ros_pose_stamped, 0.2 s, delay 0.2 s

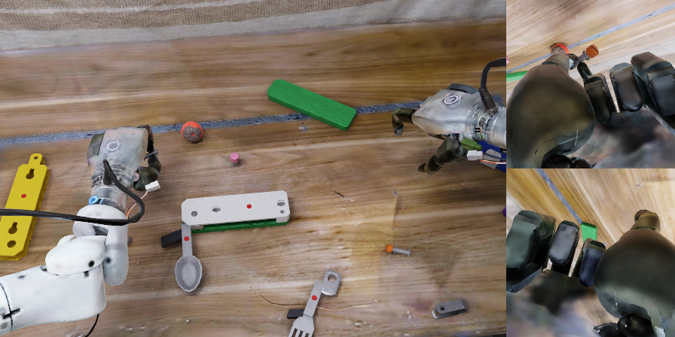R 539 -310 141, 20 6 -98, -94 -28 -20, 62, tips -17 -124 248, -16 -198 249, 5 -144 145, 30 -140 147, 46 -147 132. L 640 127 85, 48 -19 -85, 86 26 43, 3, tips -40 157 227, -40 170 226, -22 150 141, 1 149 140, 15 160 128. Camera 29 42 881, 57 -9 -82, -15 -99 0
right_pose: {position: {x: 0.5395, y: -0.3097, z: 0.1411}, orientation: {x: -0.798, y: 0.594, z: -0.061, w: 0.083}}
right_gripper: {position: 0.0624}
right_thumb: {thumb_x: -0.0174, thumb_y: -0.1236, thumb_z: 0.2476}
right_index: {index_x: -0.0158, index_y: -0.1982, index_z: 0.2485}
right_middle: {middle_x: 0.0047, middle_y: -0.1440, middle_z: 0.1453}
right_ring: {ring_x: 0.0298, ring_y: -0.1396, ring_z: 0.1467}
right_little: {little_x: 0.0464, little_y: -0.1472, little_z: 0.1324}
left_pose: {position: {x: 0.6396, y: 0.1271, z: 0.0853}, orientation: {x: 0.602, y: 0.751, z: 0.078, w: 0.258}}
left_gripper: {position: 0.0030}
left_thumb: {thumb_x: -0.0399, thumb_y: 0.1574, thumb_z: 0.2270}
left_index: {index_x: -0.0402, index_y: 0.1700, index_z: 0.2263}
left_middle: {middle_x: -0.0218, middle_y: 0.1498, middle_z: 0.1415}
left_ring: {ring_x: 0.0009, ring_y: 0.1490, ring_z: 0.1403}
left_little: {little_x: 0.0152, little_y: 0.1599, little_z: 0.1281}

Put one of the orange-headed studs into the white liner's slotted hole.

right_pose: {position: {x: 0.5395, y: -0.3095, z: 0.1412}, orientation: {x: -0.798, y: 0.594, z: -0.061, w: 0.083}}
right_gripper: {position: 0.0650}
right_thumb: {thumb_x: -0.0173, thumb_y: -0.1238, thumb_z: 0.2476}
right_index: {index_x: -0.0157, index_y: -0.1978, index_z: 0.2485}
right_little: {little_x: 0.0463, little_y: -0.1473, little_z: 0.1324}
left_pose: {position: {x: 0.6177, y: 0.1280, z: 0.0955}, orientation: {x: 0.677, y: 0.650, z: 0.151, w: 0.311}}
left_gripper: {position: 0.0000}
left_thumb: {thumb_x: -0.0399, thumb_y: 0.1573, thumb_z: 0.2271}
